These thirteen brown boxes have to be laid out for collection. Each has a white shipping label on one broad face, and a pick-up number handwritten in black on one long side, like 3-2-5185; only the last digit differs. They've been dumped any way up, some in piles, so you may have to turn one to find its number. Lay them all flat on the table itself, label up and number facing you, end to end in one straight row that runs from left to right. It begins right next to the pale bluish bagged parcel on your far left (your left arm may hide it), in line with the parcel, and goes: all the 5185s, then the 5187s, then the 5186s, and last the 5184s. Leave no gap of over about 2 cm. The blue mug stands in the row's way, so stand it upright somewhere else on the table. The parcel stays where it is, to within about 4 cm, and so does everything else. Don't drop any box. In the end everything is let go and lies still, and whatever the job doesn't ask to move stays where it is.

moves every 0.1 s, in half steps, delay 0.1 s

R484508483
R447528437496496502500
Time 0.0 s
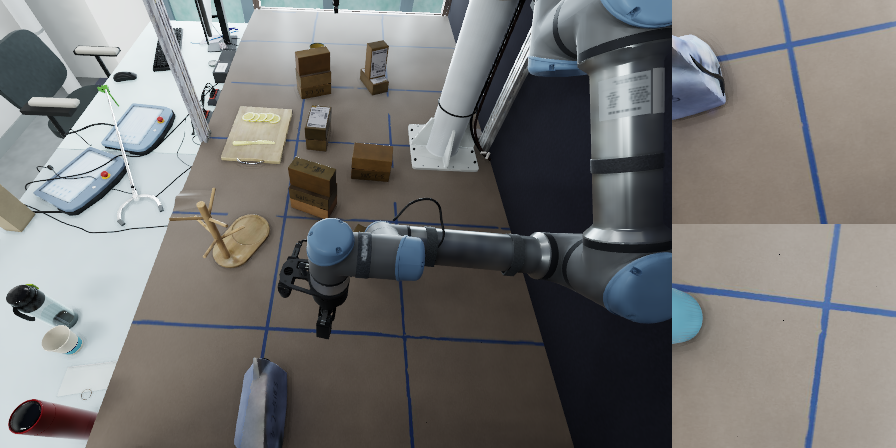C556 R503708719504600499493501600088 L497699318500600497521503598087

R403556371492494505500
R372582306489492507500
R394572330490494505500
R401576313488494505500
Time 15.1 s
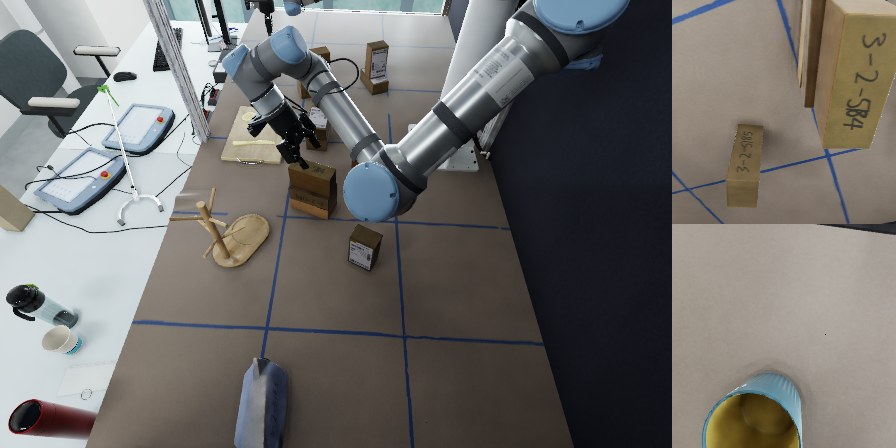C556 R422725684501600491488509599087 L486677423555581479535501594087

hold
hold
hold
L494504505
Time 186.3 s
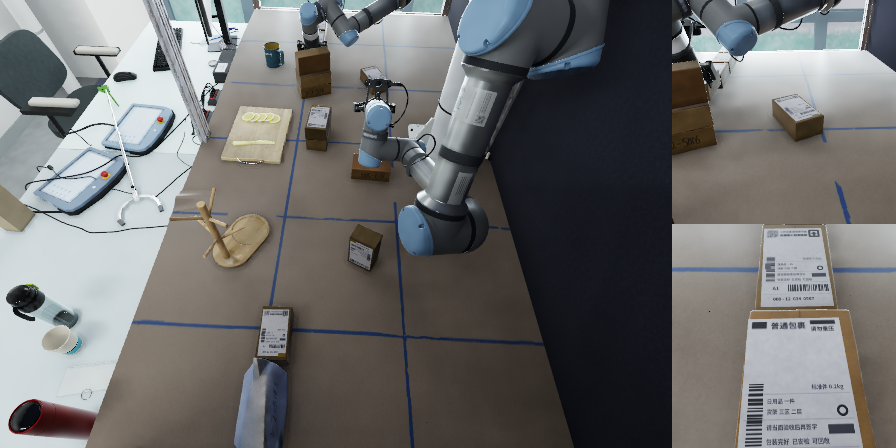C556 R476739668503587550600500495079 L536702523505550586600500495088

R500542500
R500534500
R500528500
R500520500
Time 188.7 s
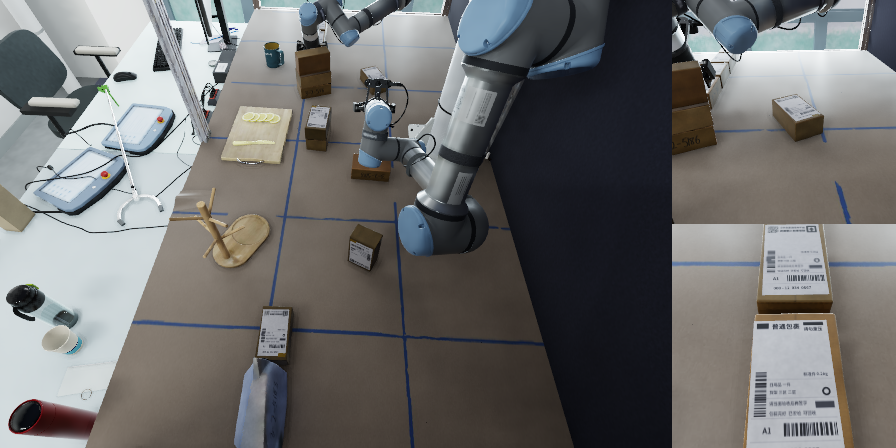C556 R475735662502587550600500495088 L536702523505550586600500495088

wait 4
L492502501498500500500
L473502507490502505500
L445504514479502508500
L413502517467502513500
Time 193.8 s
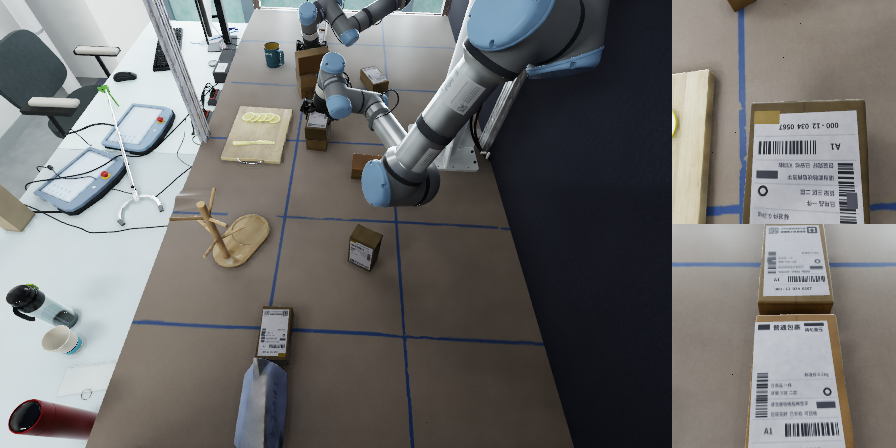C556 R475735662502587550600500495088 L483727528480594528597523492088

L497518508495508474500
L499522508494510464500
L505526508494510462500
L507528507494510464500
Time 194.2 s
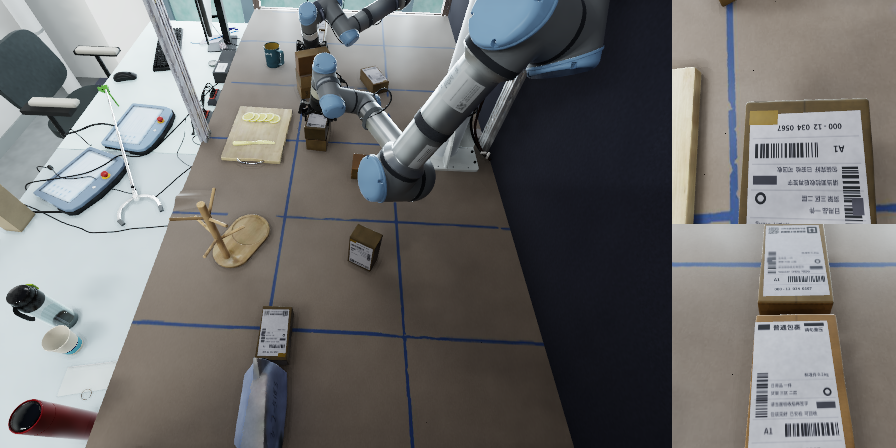C556 R475735662502587550600500495088 L482730529492596527599512488088

L507522505497508472500
L505520506498504482500
L503518506499502490500
L502512504
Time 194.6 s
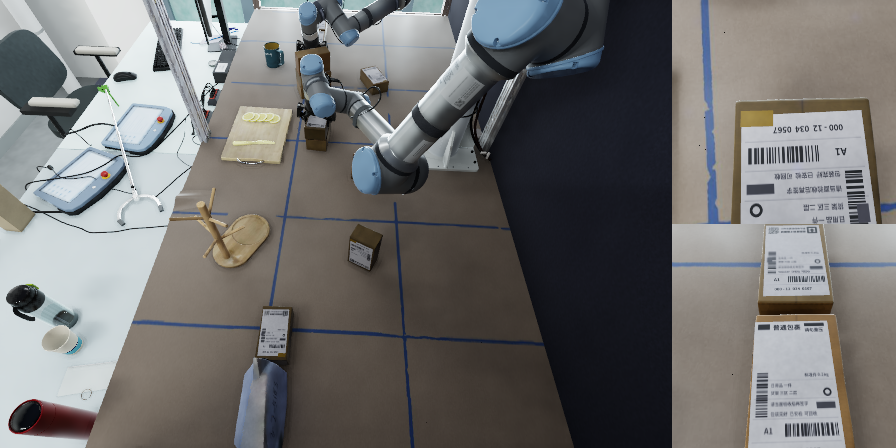C556 R475735662502587550600500495088 L483733530503597526599501486088

L500508504
L500502502500502500460
L502500502500502500460
L502496502500502500460
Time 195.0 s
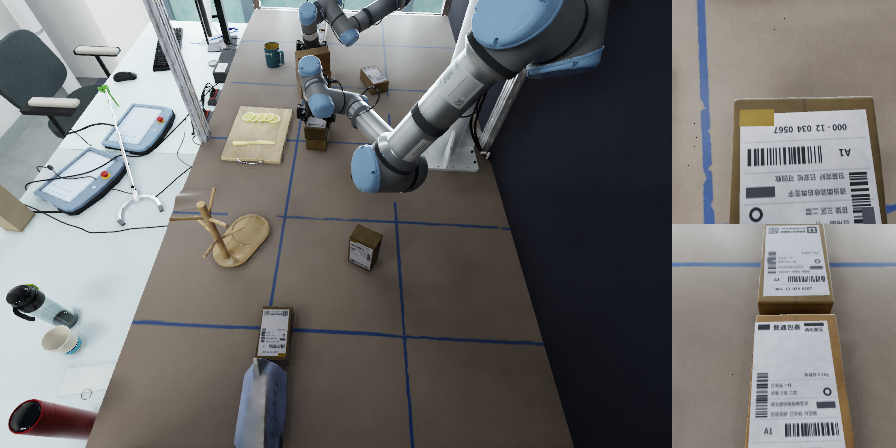C556 R475735662502587550600500495088 L483734530504597526599500485088

L502494502
L502482502500500500460
L502470502500500500460
L500458502500500500460
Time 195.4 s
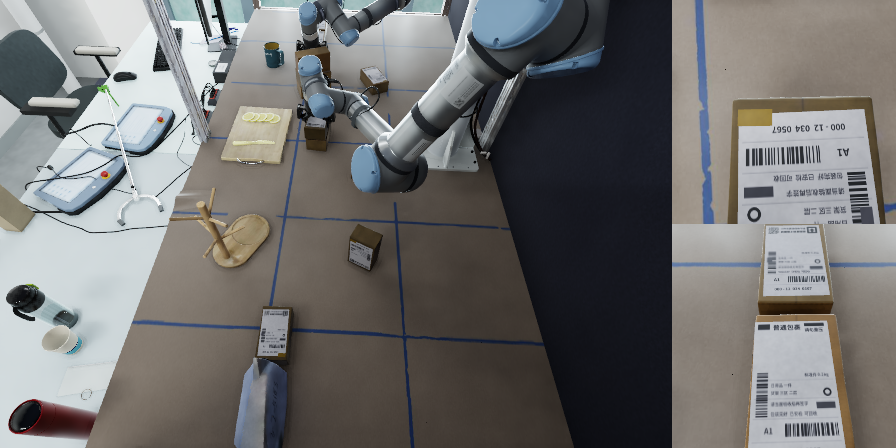C556 R475735662502587550600500495088 L483733530504597525599500485085

L498452500
L498458500
L500468502
L500478502
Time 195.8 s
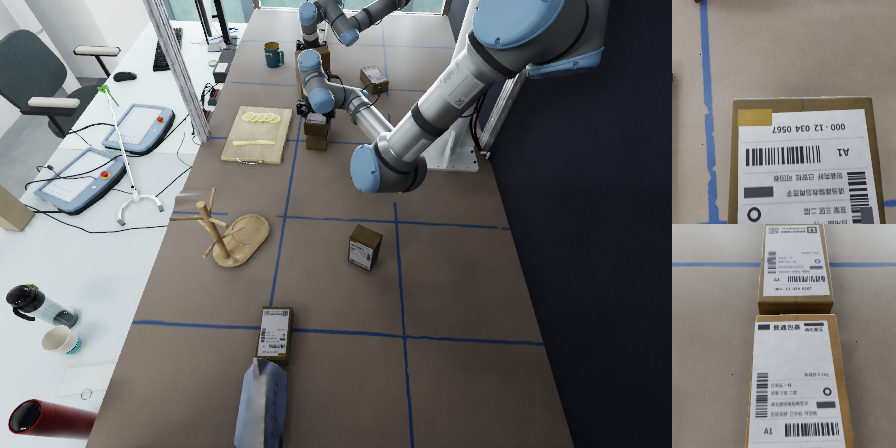C556 R475735662502587550600500495088 L483728530504597525599500485085

L500486502
L500492502
L500494502
L500496502
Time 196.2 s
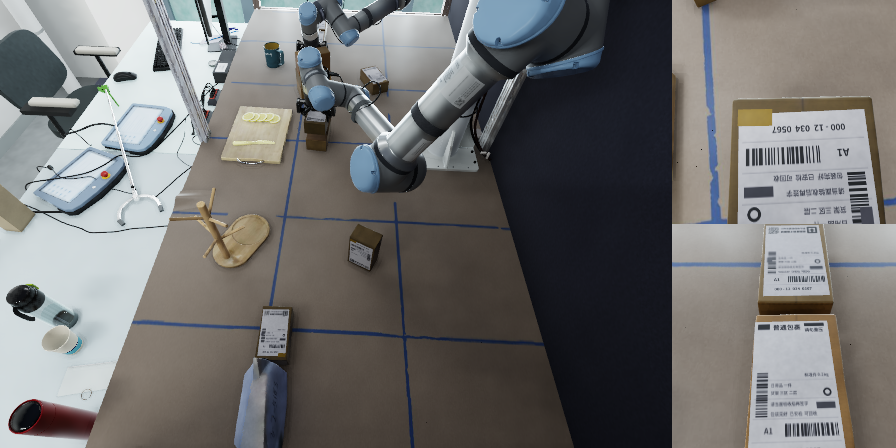C556 R475735662502587550600500495088 L483727530504597525599500485085

hold
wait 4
L497500492500498500490
L489498473498490496490
L478496442493478495490
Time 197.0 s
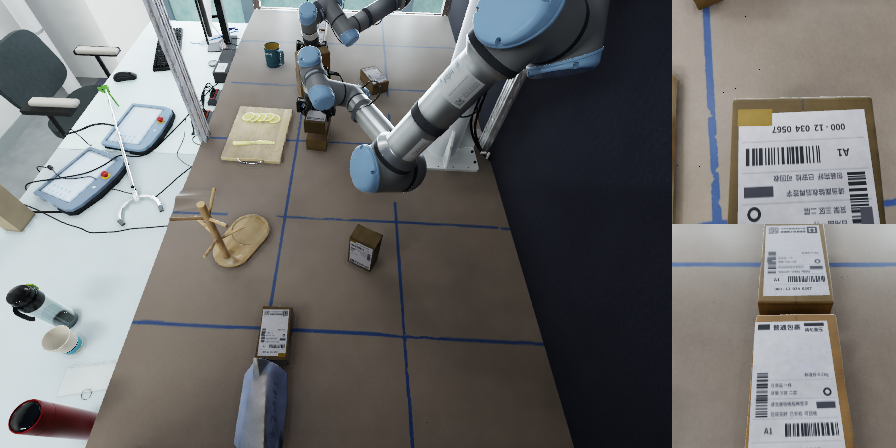C556 R475735662502587550600500495088 L483726530504597525599500485085

L468492401489464489490
L458488358484448485490
L450480318482432482490
L446470282478416478490
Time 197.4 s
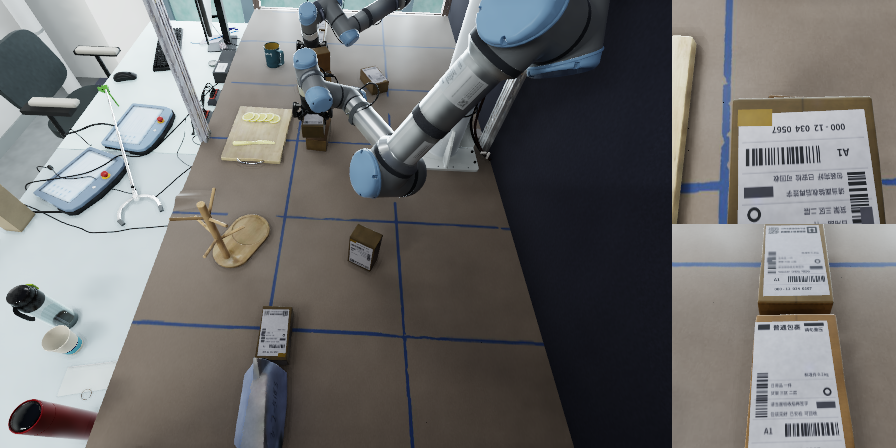C556 R475735662502587550600500495088 L479725518504598522600495502085

L449460252476402476490
L464466301480422482490
L470456284480412480490
L481446267480402478490
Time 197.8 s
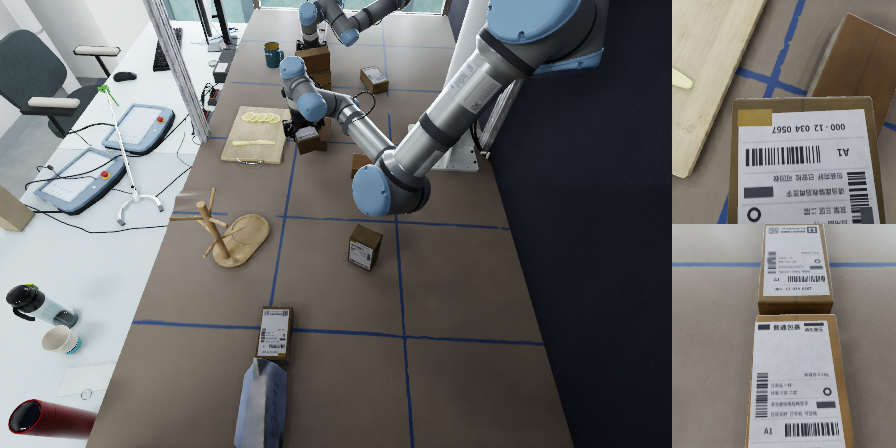C556 R475735662502587550600500495088 L473720491507599515592488538085

L492432238477386476490
L497444287482406482490
L510434276480398480490
L525424268480388478490
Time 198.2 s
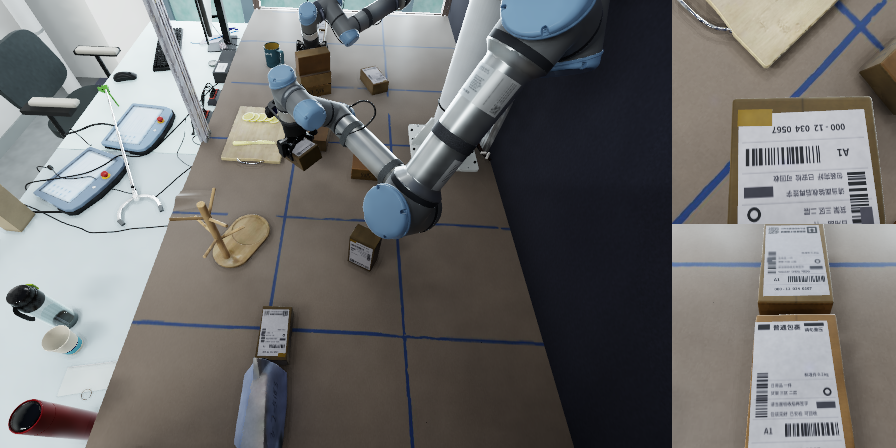C556 R475735662502587550600500495088 L471713463510599510567486573085

L543410248477374476490
L538426299484398482490
L554420300484392482490
L567416304484386480490
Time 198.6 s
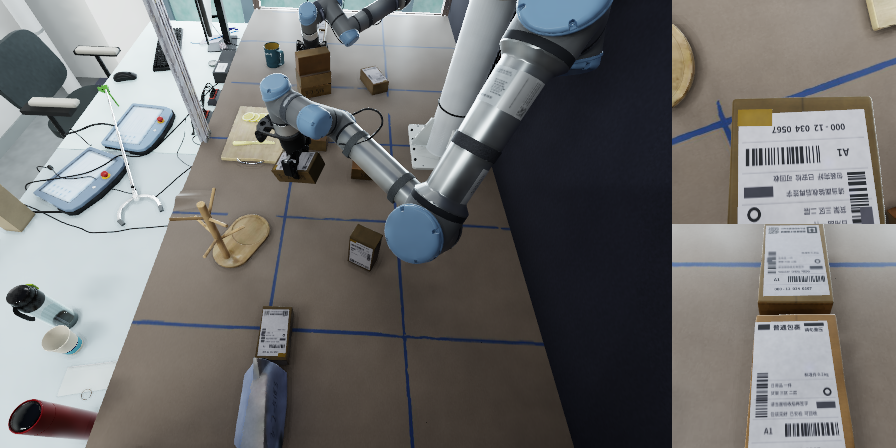C556 R475735662502587550600500495088 L475704439514599508530488595085

L584408299484376478490
L597402301484370478490
L606402316486370477490
L610406336486376479490
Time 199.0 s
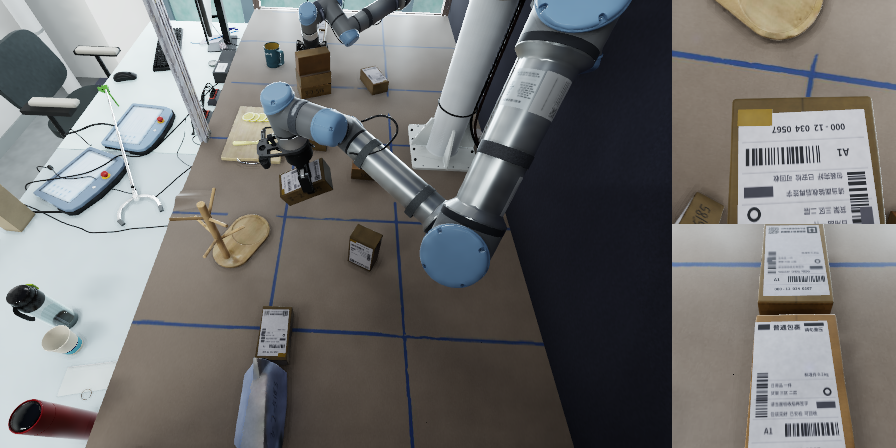C556 R475735662502587550600500495088 L485692412519598510474495596085

L609414360490384479490
L601424385490396481490
L589436409492412485490
L573450430495430486490
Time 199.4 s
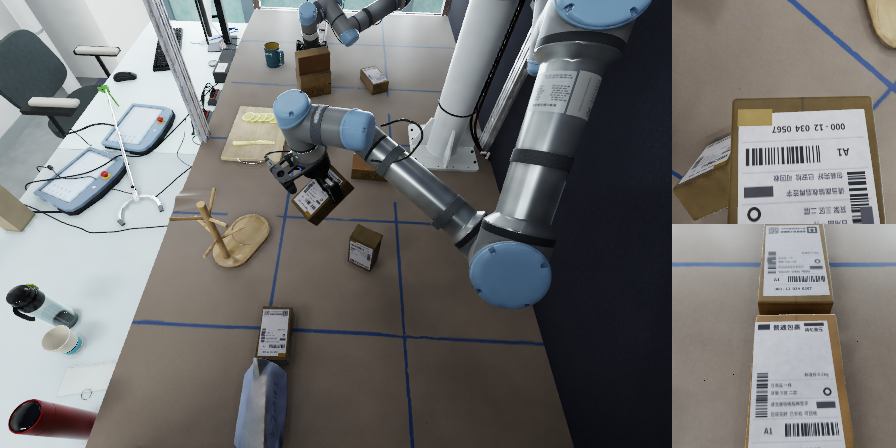C556 R475735662502587550600500495088 L496683398521597514437502577085

L553466450497450490490
L535478468499468494490
L520488482500480496490
L511494491500490498490
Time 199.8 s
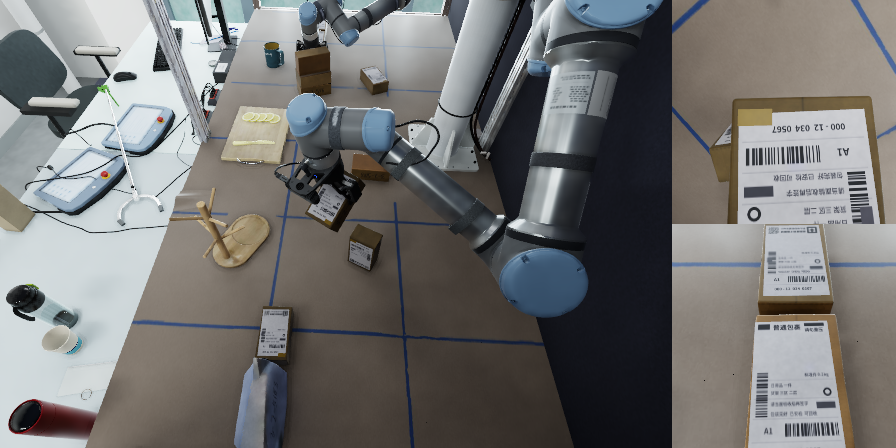C556 R475735662502587550600500495088 L503677391521596518420507559085

L506498495
L504500498
L504502498
hold
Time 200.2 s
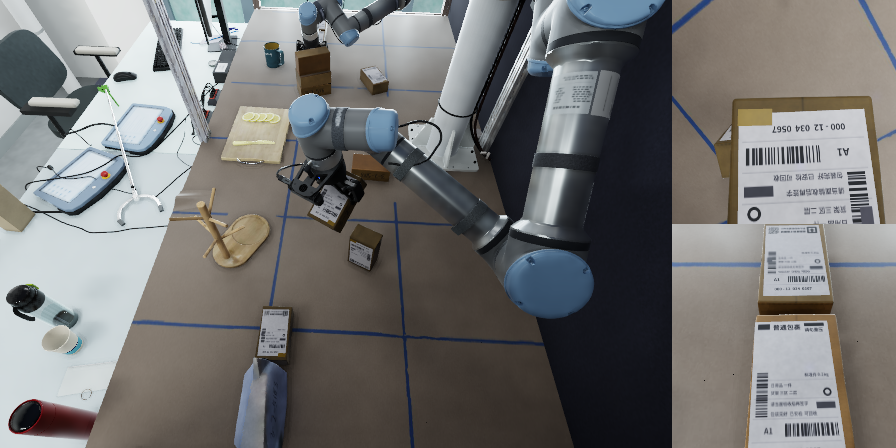C556 R475735662502587550600500495088 L504677390521596519419507558085

hold
L496508496498498500490
L481526488492494499490
L457552474484490500490
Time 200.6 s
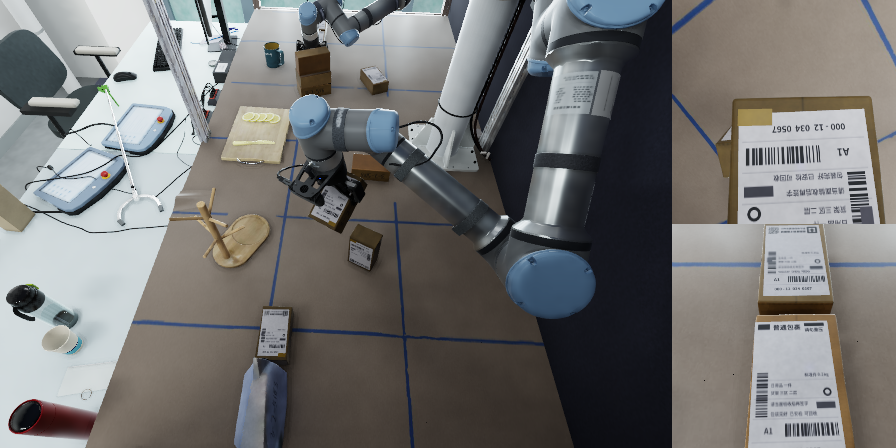C556 R475735662502587550600500495088 L504677390521596518418507557085

L432588459474482499490
L406620443466476501490
L385650431458468504490
L370674423453462511490
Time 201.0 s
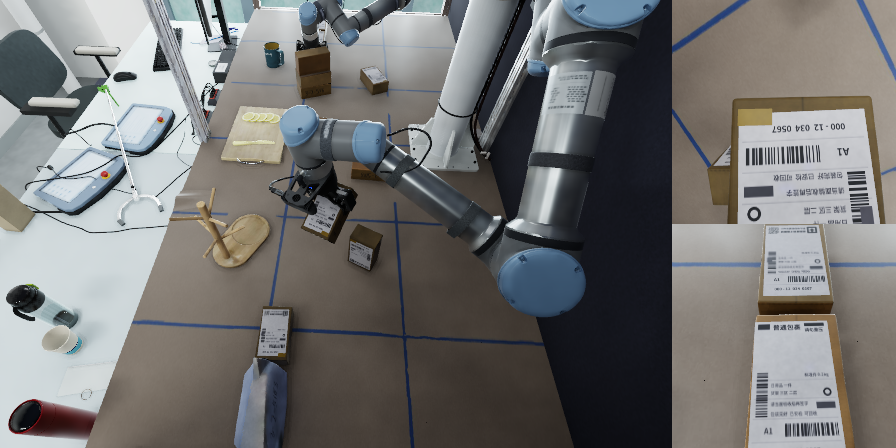C556 R475735662502587550600500495088 L495688384520598509414514549085

L359690418449458515490
L357700416450456521490
L359700420452456527490
L370694425457456530490
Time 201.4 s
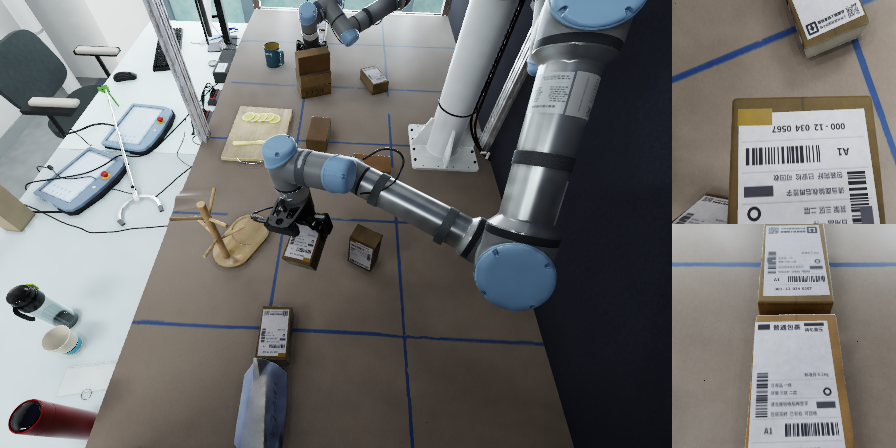C556 R475735662502587550600500495088 L478711374514599491406516529085

L383680433463460534490
L400658444469464533490
L419630456477470528490
L441596470484478522490
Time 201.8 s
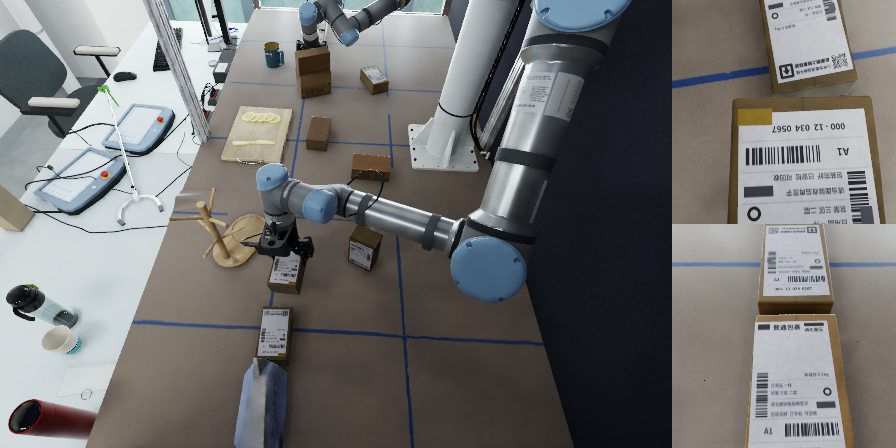C556 R475735662502587550600500495088 L465732366503597477401506511085

L462562482489486515490
L477536490495492509490
L488520497496496504490
L494510501
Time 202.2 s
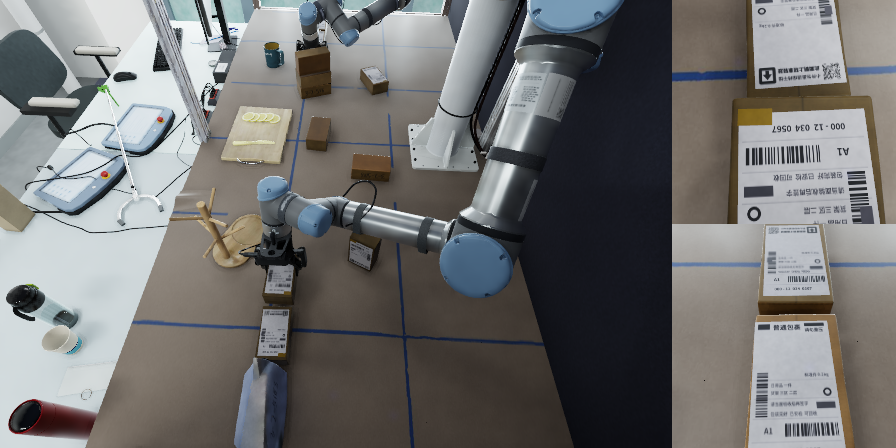C556 R475735662502587550600500495088 L461739363499596474400501505085

L496506502
L498504502
L498502502
hold
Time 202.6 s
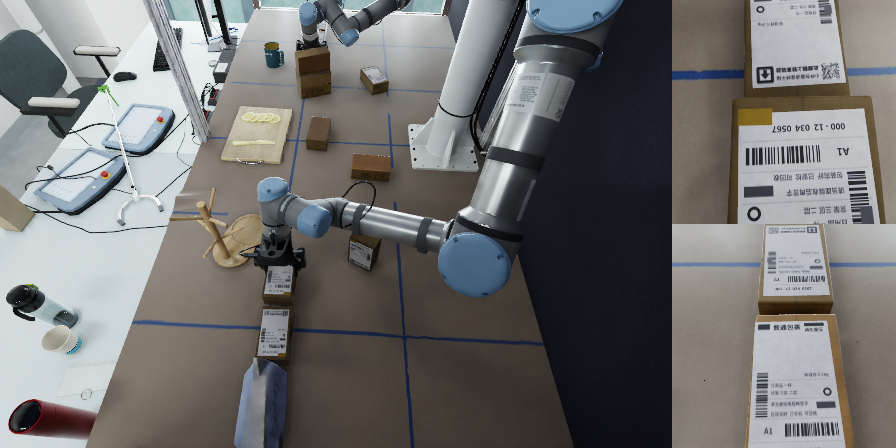C556 R475735662502587550600500495088 L460740363499596473400500504085

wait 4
L502512500
L502524500
L502532500
L500536500
L500534500
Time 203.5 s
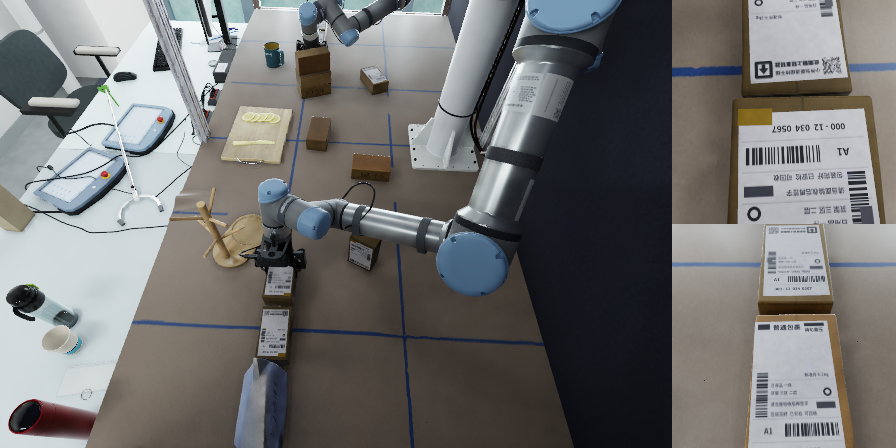C556 R475735662502587550600500495088 L460742363499596473400500505085

L500530500
L500526500
L500518500
L500512500
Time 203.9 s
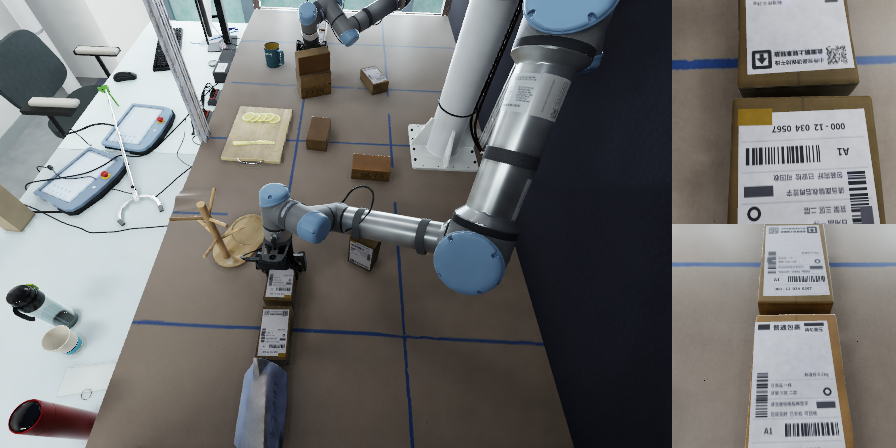C556 R475735662502587550600500495088 L460746363499596473400500505085

L500506500500500500514
hold
L498500500
L498498500
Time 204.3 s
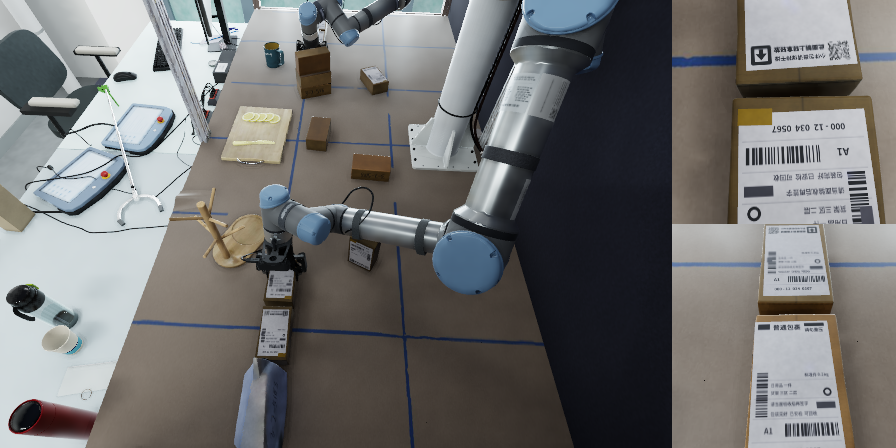C556 R475735662502587550600500495088 L460747363499596473400500505085

L498486504
L501474506
L501462510
L499454512
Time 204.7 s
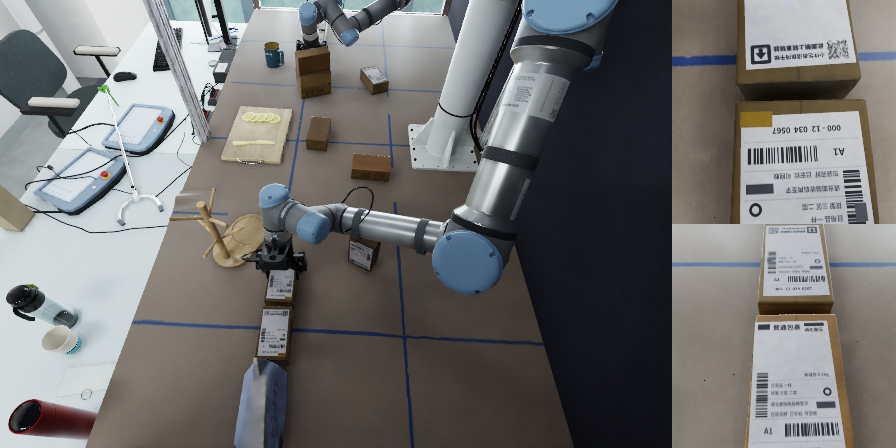C556 R475735662502587550600500495088 L460746364499596473400500505087

L501452510
L501450510
L501450510
L501458508
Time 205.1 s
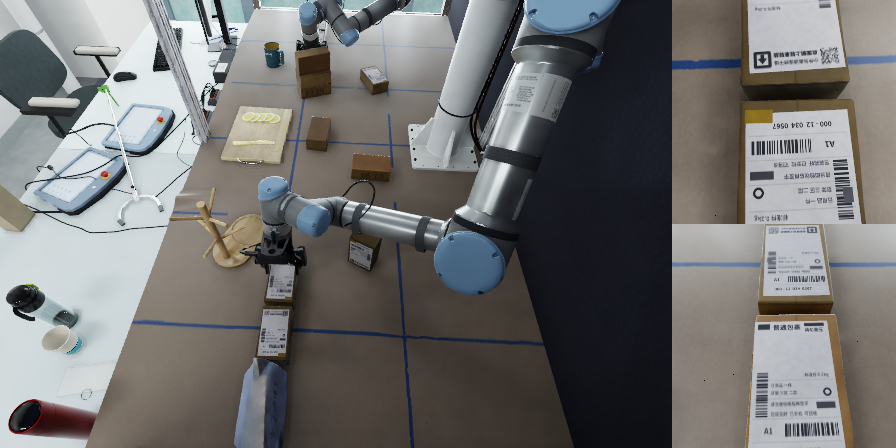C556 R475735662502587550600500495088 L460741366499596473400500505087

L500470504
L500480502
L502488500
L502492498
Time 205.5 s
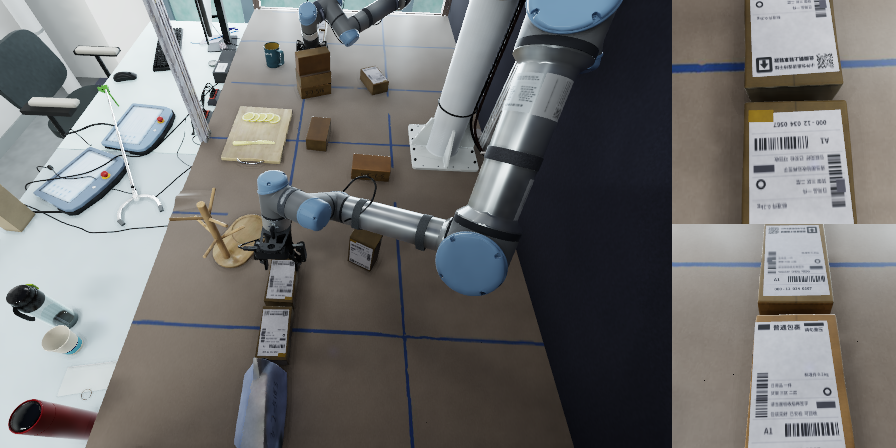C556 R475735662502587550600500495088 L460737367499596473400500505087

L502494498
L500496498
hold
hold
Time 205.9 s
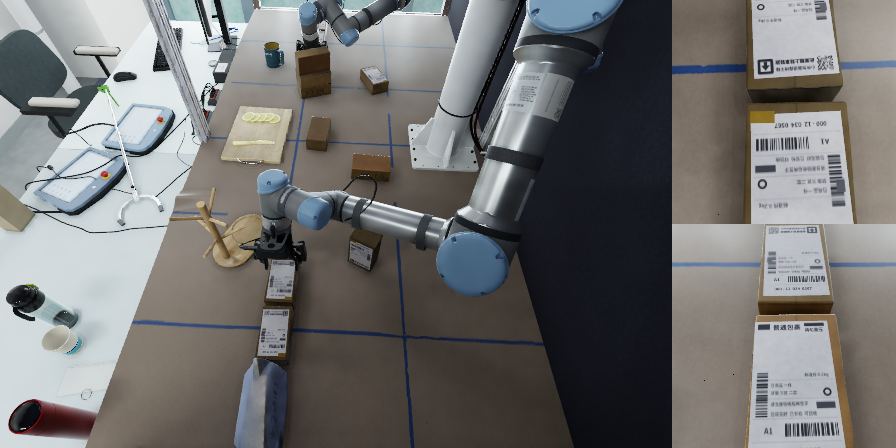C556 R475735662502587550600500495088 L460736366499596473400500505087

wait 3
L506498503500496500500
L525492514500484498500
L553482531499468494500
L585470550497446490500
L621456568495426486500
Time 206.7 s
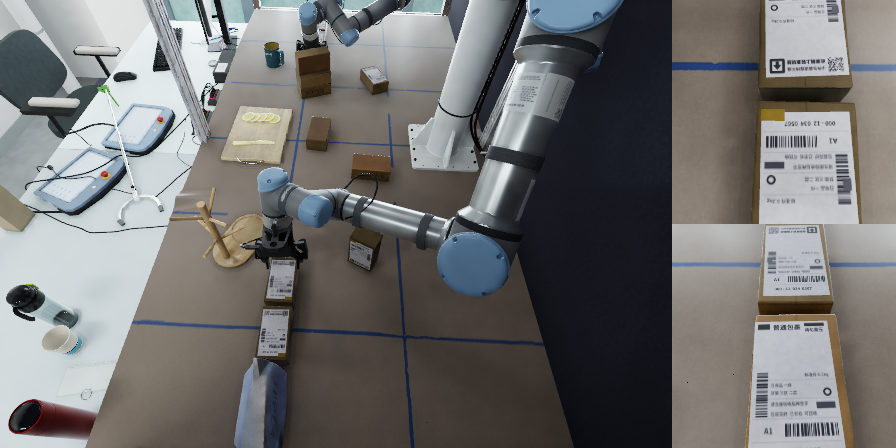C556 R475735662502587550600500495088 L464734368502596473400501496087

L651440581488410485500
L676426589484398483500
L692414591478390484500
L700406588474388484500
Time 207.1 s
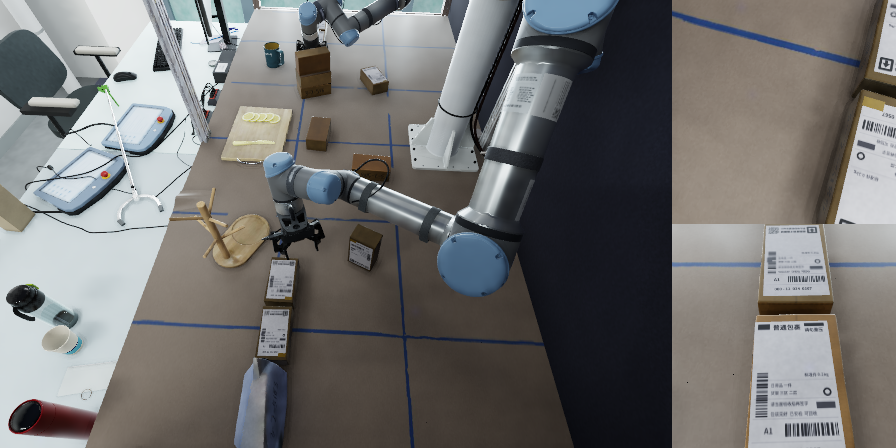C556 R475735662502587550600500495088 L479728376517595473407506464087

L697402581470392485500
L682406568468404485500
L656418555471418487500
L619436540477440490500
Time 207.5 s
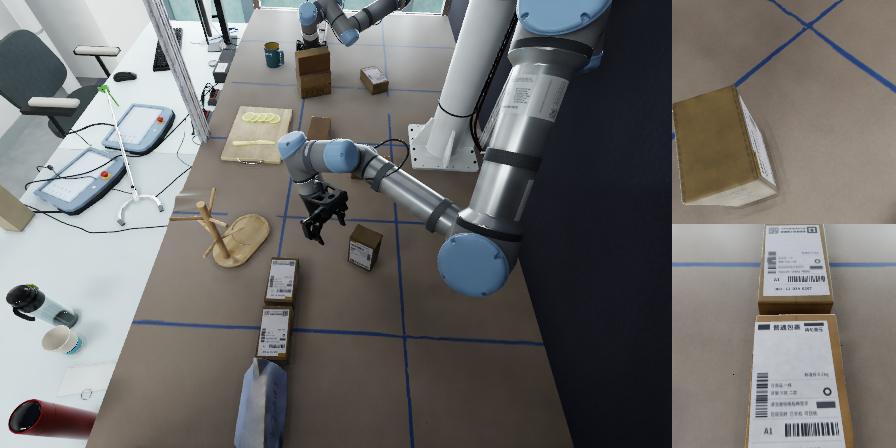C556 R475735662502587550600500495088 L505715387537589474436504423087

L579458526483460494500
L548476515490478497500
L525488510496488498500
L513496505
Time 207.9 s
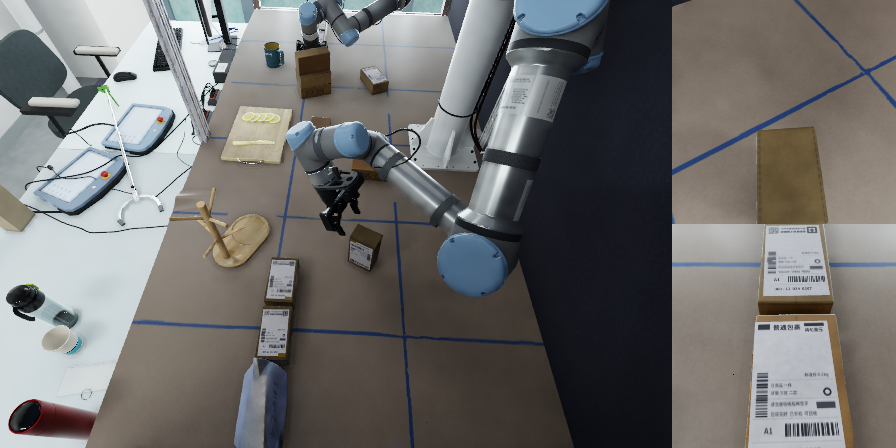C556 R475735662502587550600500495088 L514710390543587475449500414087

L506498503
L504500502
hold
hold
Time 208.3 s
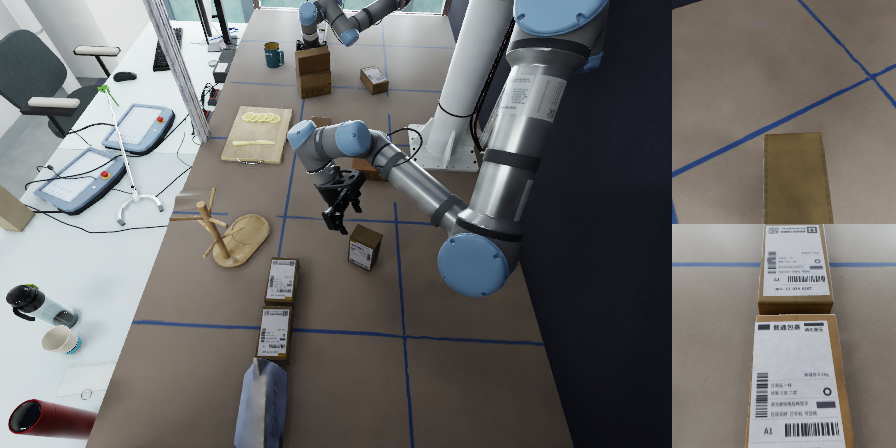C556 R475735662502587550600500495088 L515710390543587475450500413087

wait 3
L504510496
L509518493500498500500
L513526489500496500500
L517532486500494500500
L517536486498494500489
L517536486500496500490
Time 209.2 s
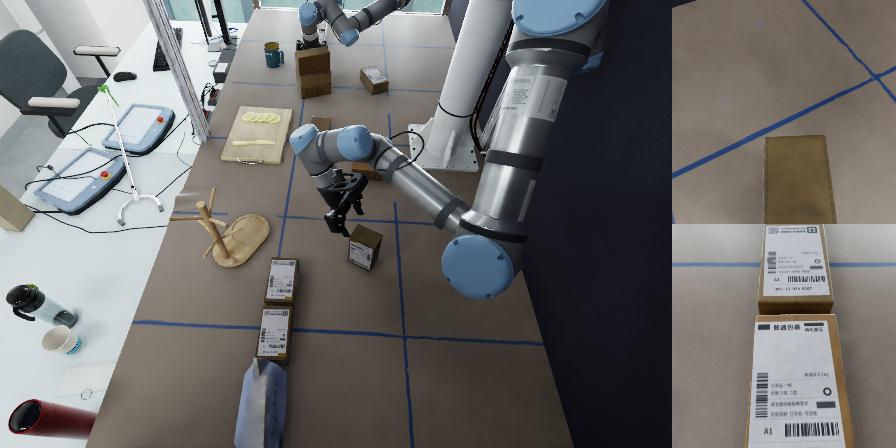C556 R475735662502587550600500495088 L516713389544587476451500413087

L517536488500496500489
L517534488
L517534488500498500495
L517534488
